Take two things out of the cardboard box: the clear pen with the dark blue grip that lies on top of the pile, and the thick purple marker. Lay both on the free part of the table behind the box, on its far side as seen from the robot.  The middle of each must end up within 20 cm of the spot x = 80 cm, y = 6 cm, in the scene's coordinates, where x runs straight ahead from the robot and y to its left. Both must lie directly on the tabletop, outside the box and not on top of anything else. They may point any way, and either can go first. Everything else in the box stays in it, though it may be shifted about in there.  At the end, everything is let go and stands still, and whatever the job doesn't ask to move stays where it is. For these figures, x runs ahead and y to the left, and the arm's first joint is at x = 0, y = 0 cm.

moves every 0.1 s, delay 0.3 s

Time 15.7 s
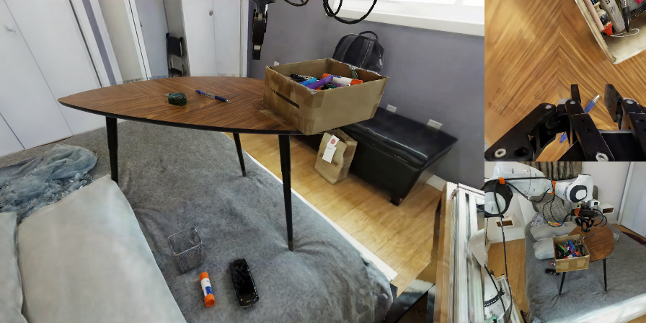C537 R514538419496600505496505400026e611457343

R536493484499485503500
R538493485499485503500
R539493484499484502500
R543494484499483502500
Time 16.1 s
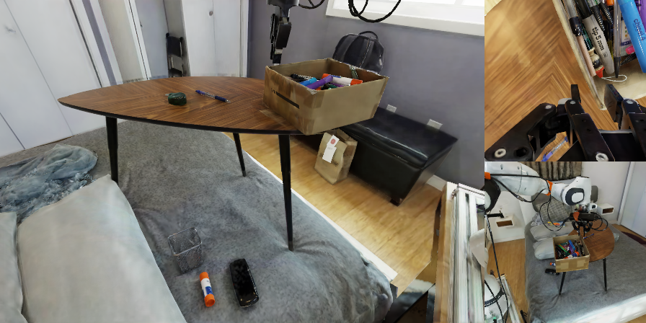C537 R526540417498600503510503400026e617453338

R535492486499486503500
R534492486499486503500
R531492487500486503500
R528493488500487503500
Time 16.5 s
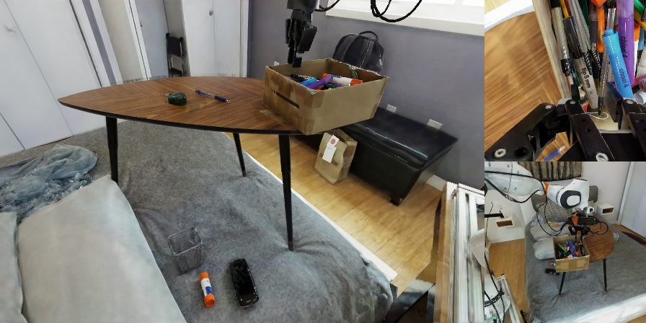C537 R538542414501600501523501403026e623450332

R524492489500488504500
R519492490500490504500
R511490492500492505500
R507490493500493505500
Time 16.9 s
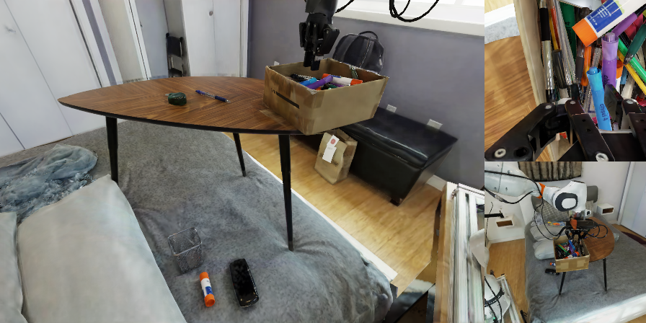C537 R548543412503600500533499406026e627448328

R505490494500494505500
R505490494500494504500
R505490495500495504500
R505490495500495504500
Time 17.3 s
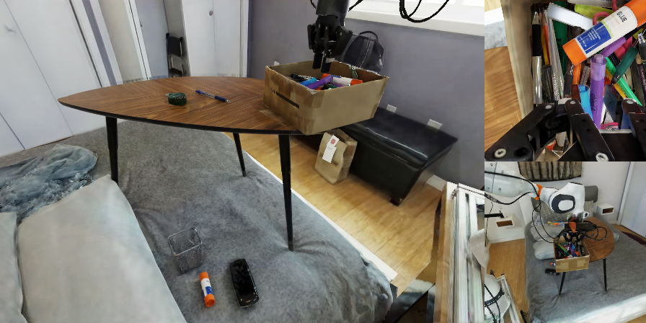C537 R553543411503600500539499408026e630447325

R505490495500494504500
R503489496500495504500
R501489496500496505500
R498488497501497505500
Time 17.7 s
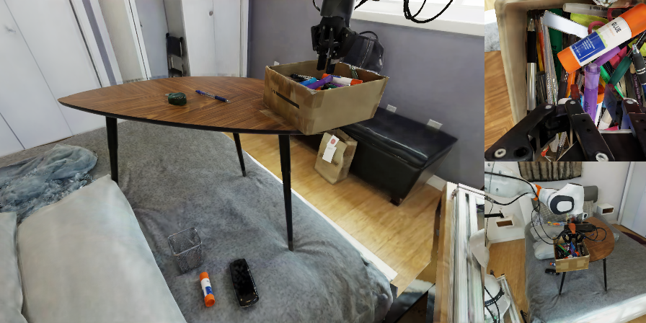C537 R556544410504600499541498409026e631447324

R496488497501497505500
R495488497501497505500
R495488497500497505500
R496490497500498504500
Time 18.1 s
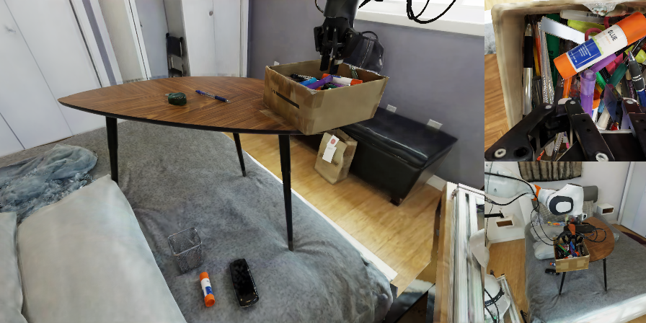C537 R557544410504600499542498409026e632447323

R497493498
R498497498
R498500499
R499502500
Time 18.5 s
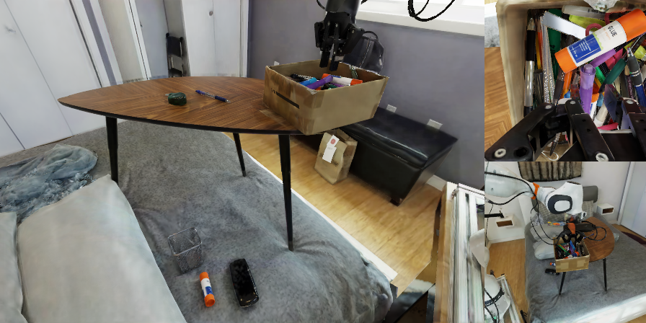C537 R557541410500600500544500410026e633447321

R499502501
R499502501
R499501502
R499501501
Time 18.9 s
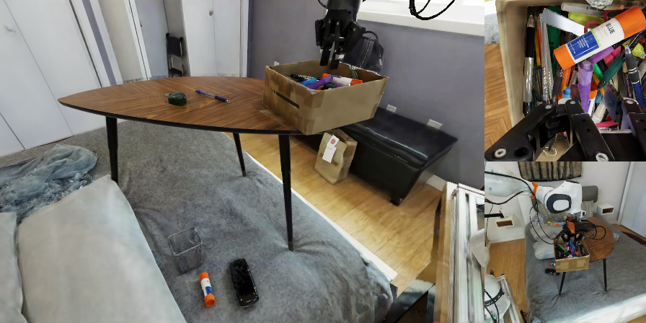C537 R556541409499600500545500411026e633447321

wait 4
R499507502
R499514502
R499519501
R500522500500501499500
R500520500
R500517499
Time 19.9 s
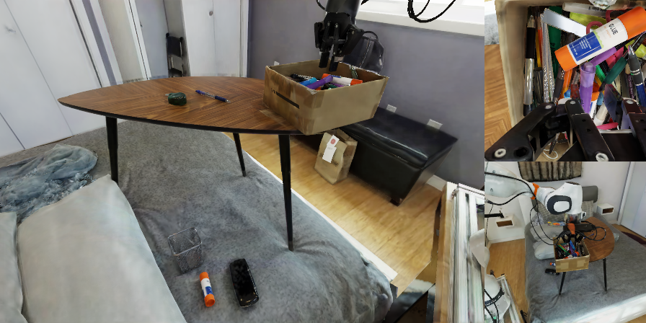C537 R556543410499600500545500411026e633447321

R500512500
R500510500
R500507499
R500506499
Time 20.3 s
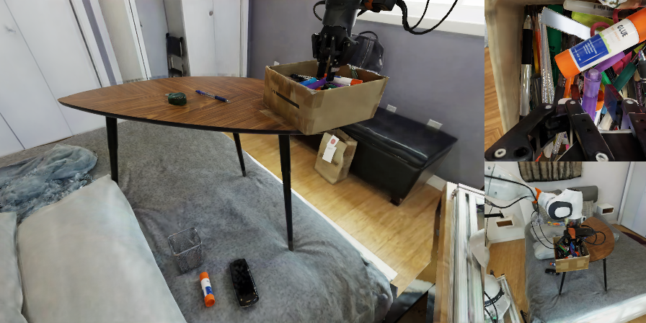C537 R556549410500600499545499411026e631447323

R500504499
R500504499
R501503499
R501502499
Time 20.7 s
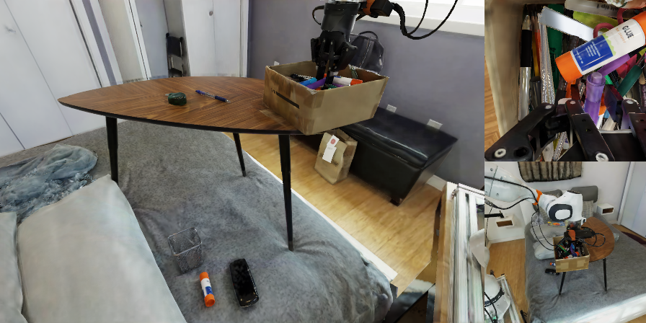C537 R556551410500600499545500411026e631447324

R501502498
R501501498
R501501498
R501501498
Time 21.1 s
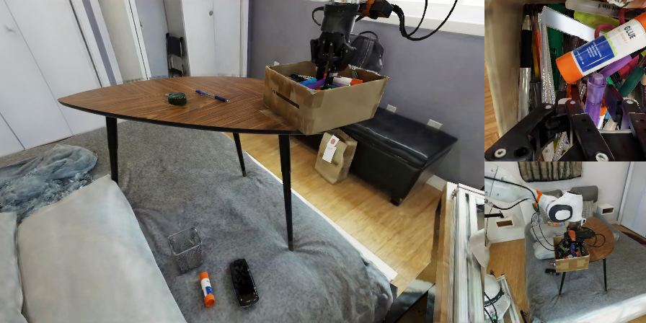C537 R556552410499600499545500410026e631447324

R501501498501502500474
R501501499501501500474
R500499499501501500477
R500498500501500500483
R500498500501500500483
R501499500501500500483
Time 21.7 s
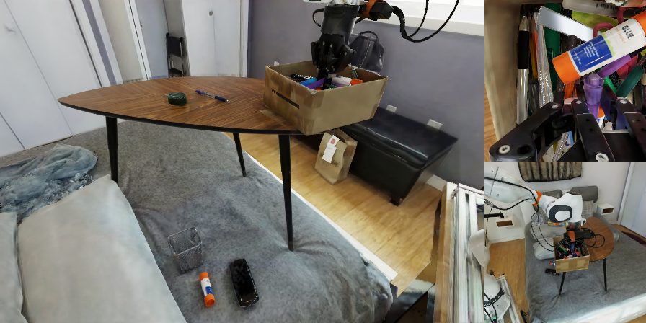C537 R556552410500600499543500410016e631447324

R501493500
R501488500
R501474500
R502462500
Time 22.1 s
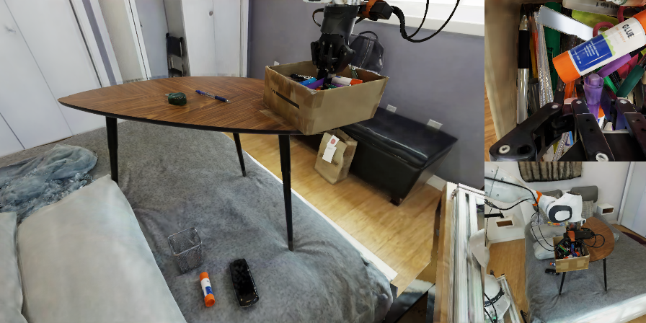C537 R556552410499600500543500410016e631447324

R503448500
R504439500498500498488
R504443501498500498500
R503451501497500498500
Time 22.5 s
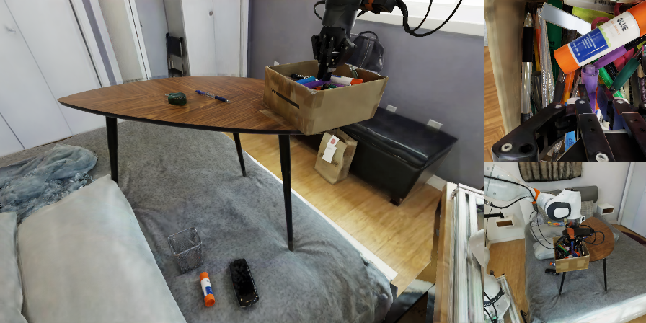C537 R555545409498600502543503410001e633447321

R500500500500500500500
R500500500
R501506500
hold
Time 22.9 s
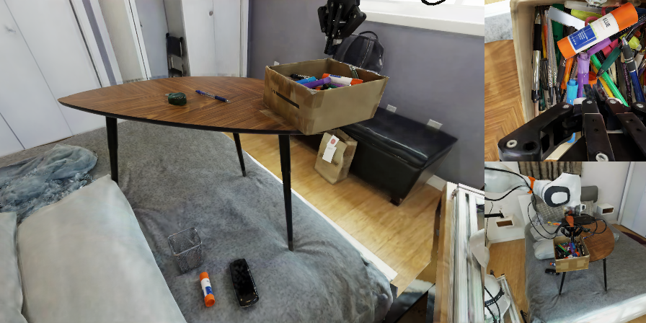C537 R555531409497600503543504410000e635446318

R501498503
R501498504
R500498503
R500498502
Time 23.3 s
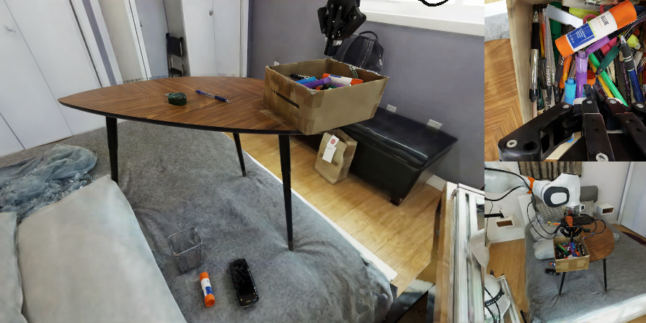C537 R555533409498600503543503410000e635446318

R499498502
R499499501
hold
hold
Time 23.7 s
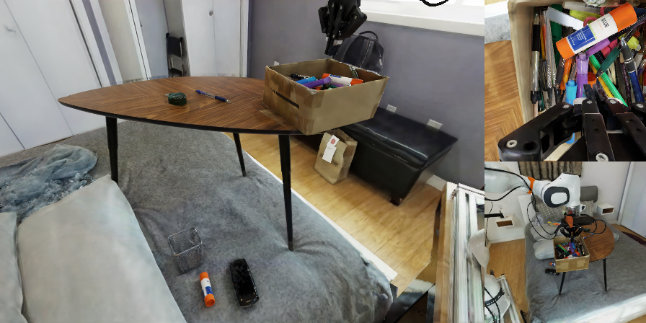C537 R555533409498600503543504410000e636446318

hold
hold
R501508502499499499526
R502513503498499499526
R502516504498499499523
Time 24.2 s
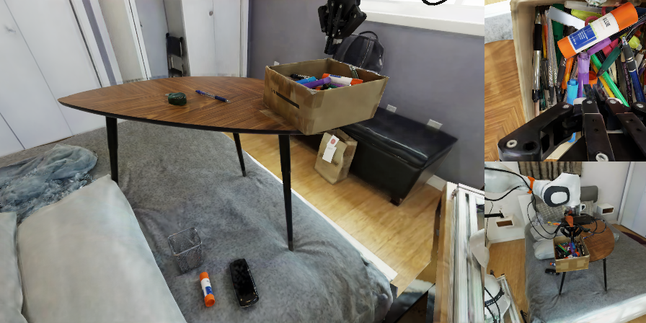C537 R555532409497600503543504410000e635446318

R502516504498499499513
R501514504
R500511504
R499510504500498500500
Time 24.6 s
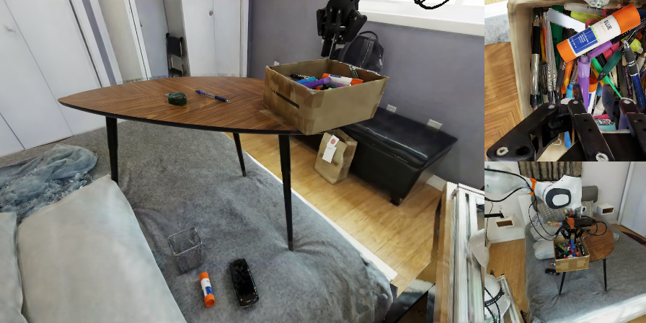C537 R556536410499600501543501410026e634446320

R499509504
R499510505
R499508505
R499505505
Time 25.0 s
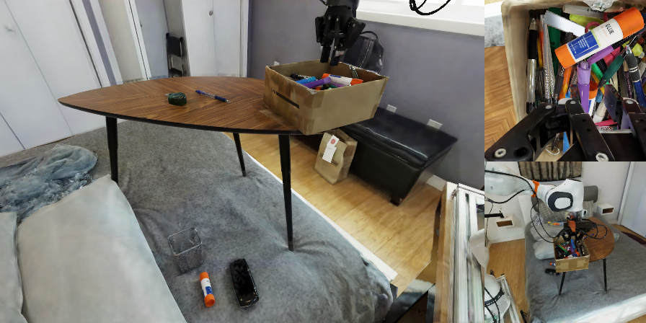C537 R557539410501600499544498410026e633447322

R499503504
R498502503
R498501503
R498501503
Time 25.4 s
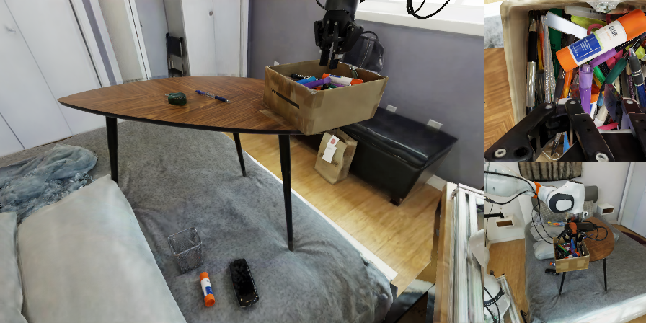C537 R557541411501600498544498410026e632447323

R499502501
R500502500
R501503499
R502502498
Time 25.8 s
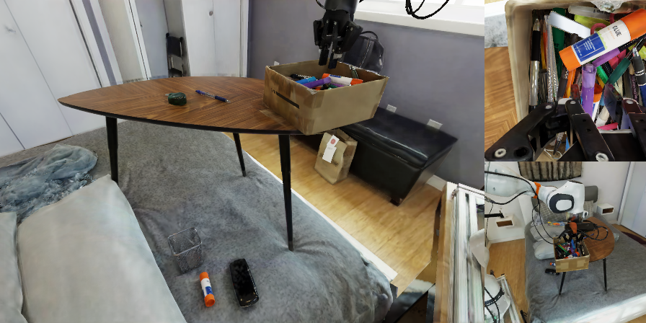C537 R556541412500600499545499410026e632447323

R502501498
R502500498
R501499499
R501498499
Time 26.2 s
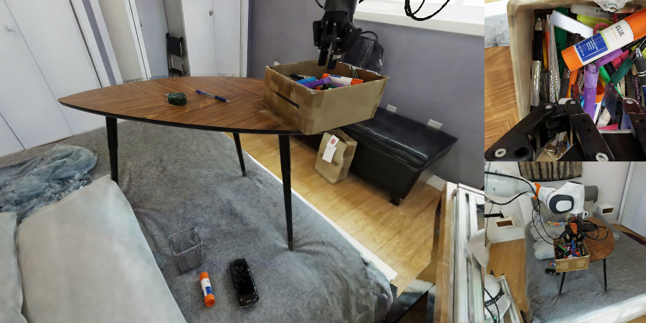C537 R556542412500600500545500411026e632447323

R501498499
R501505497
R501512496
R500518496
R500521495
R499519496
R498517498
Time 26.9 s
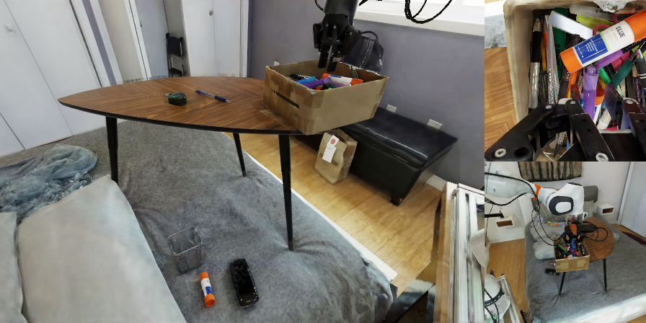C537 R556544411500600500545500411026e632447323

R497514499
R496512500
R496510500
R496509501
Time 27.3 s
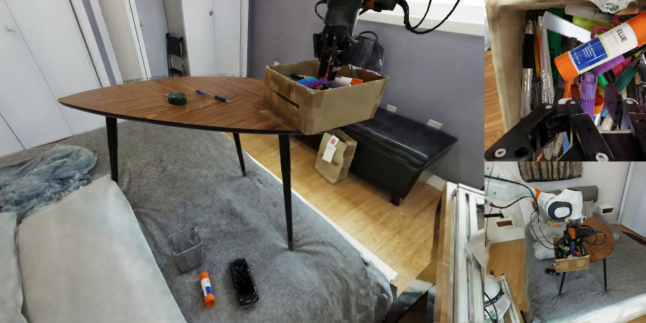C537 R557549410500600500545500411026e632447323

R496508501
R495507501
R495506501
R496505501
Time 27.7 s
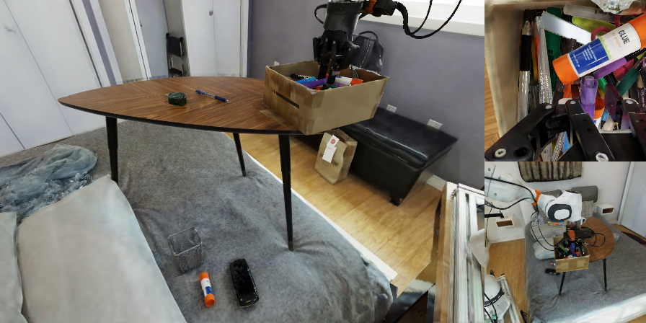C537 R557551410500600500545501411026e632447323

R496505500
R496505500
R496504500
R497503500
R497501501499500500474
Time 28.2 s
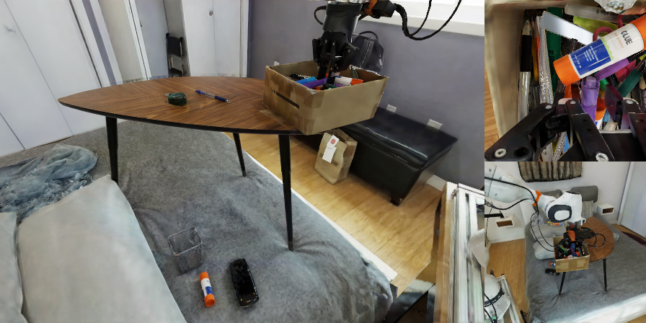C537 R557551410500600500545501411026e632447324

R498499501500500500474
R498498501500501500477
R498497501500501500484
R498497501500501500484
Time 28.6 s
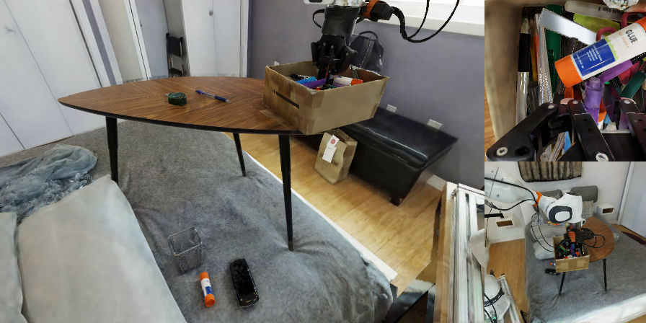C537 R557553410500600500545500411016e631447324

R498498501500501500484
R499491500
R500484500
R501465499
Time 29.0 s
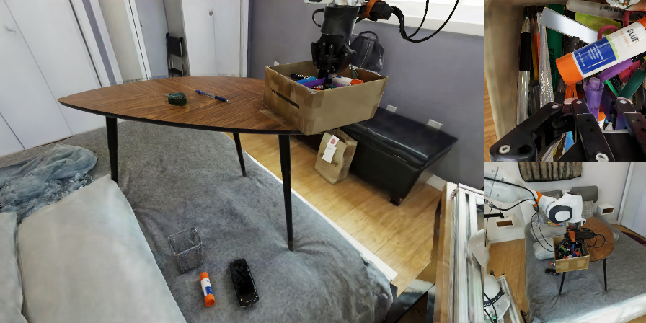C537 R556552410500600500545500411016e631447324

R503448497
R505441496
R506441495
R508459494
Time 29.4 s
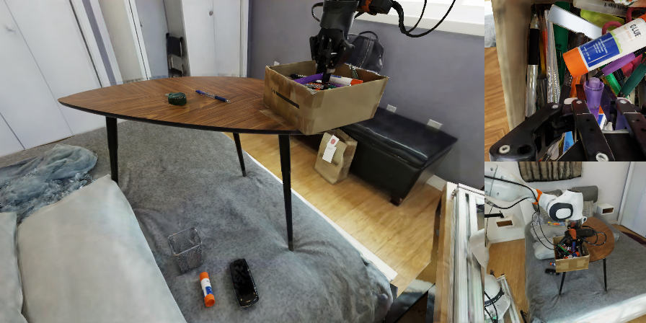C537 R554546412499600501545501411016e631447324

R509478495
R509492495
R509499495
R509499495
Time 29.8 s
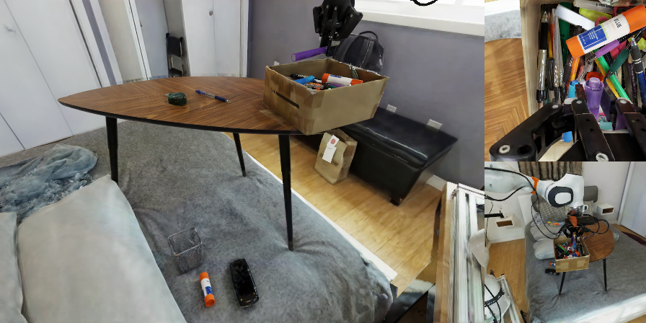C537 R554532412498600502545502411016e633447321

R508499496
R507499497
R505498497
R503498498
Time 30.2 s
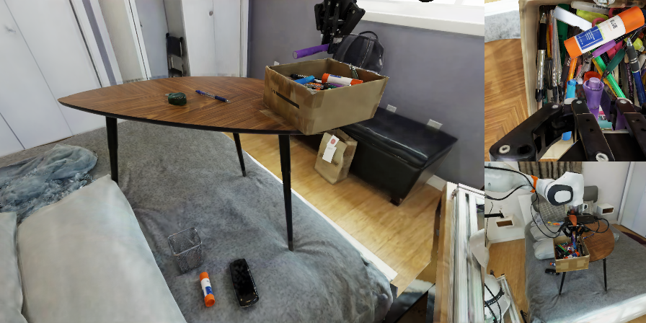C537 R555532411499600500545501410016e634447321

R501498498
R500498498
hold
hold
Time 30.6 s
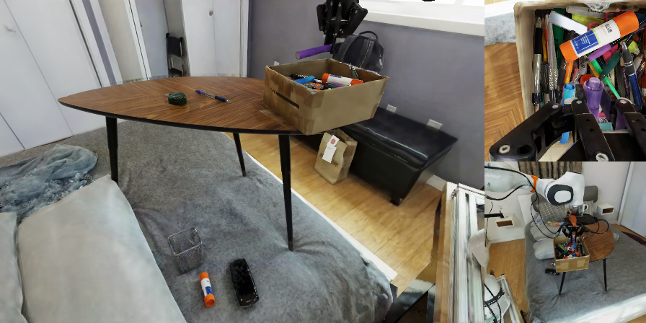C537 R556532411500600500544500410016e634446321

hold
hold
hold
hold
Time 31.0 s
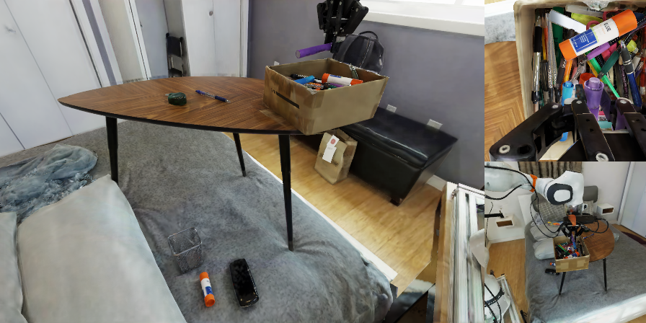C537 R556531410500600500544500410016e634446321

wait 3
R489501507500502500490
R477501515500504501490
R465501523499506502490
R454501531499507502490
R448502535499508503490
R456503530499506502490
R455503530498506502490
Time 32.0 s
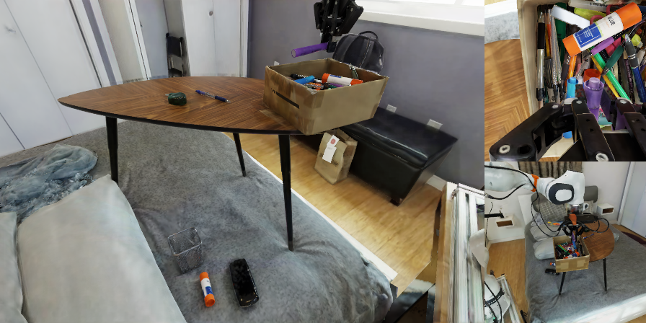C537 R551531413499600500540500409016e631447324

R453501530498507503490
R449499532498508503490
R457500526498507502490
R456502527497507502490
